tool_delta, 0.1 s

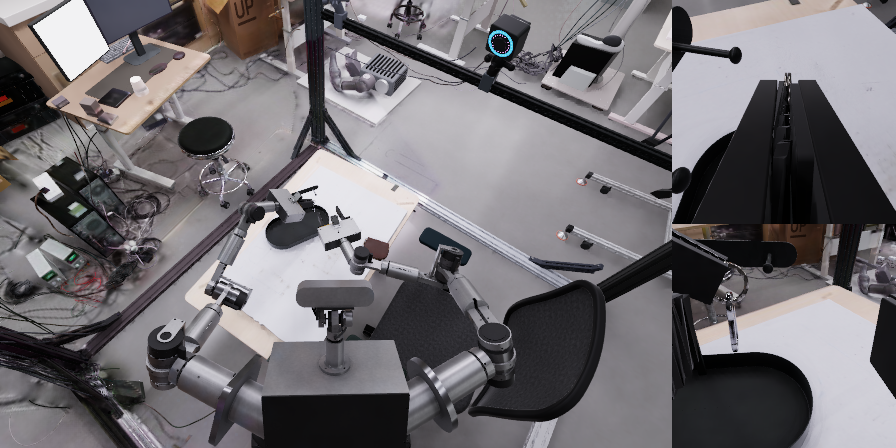R -13 1150 777, -34 23 91, 93 -1 36, 70. L -92 1156 831, 70 53 48, 57 -1 -82, 2. Camera 1348, 1 84 53, 100 -1 0

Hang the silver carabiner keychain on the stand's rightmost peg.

R500496500501500501501 L500500500500500500498
